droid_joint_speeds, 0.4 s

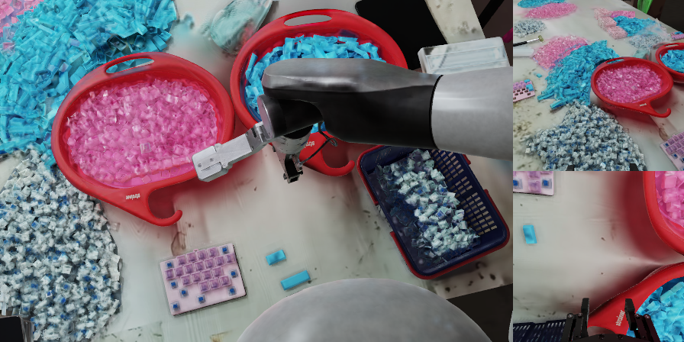R joints 118 16 -132 -93 64 42 41, 411 -61 140, 5 1 -100, 99 14 5, 45. L joints 78 34 -83 -127 -56 31 -50, 248 435 269, 74 -30 -60, -36 -93 2, 69. Camera 130 48 1072, 28 -6 -96, -22 -98 0

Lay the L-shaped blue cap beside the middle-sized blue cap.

[-0.02, 0.03, 0.05, 0.16, -0.18, -0.02, 0.20, 0.34, 0.00, 0.00, 0.00, 0.00, 0.00, 0.00, 0.00, 0.00]
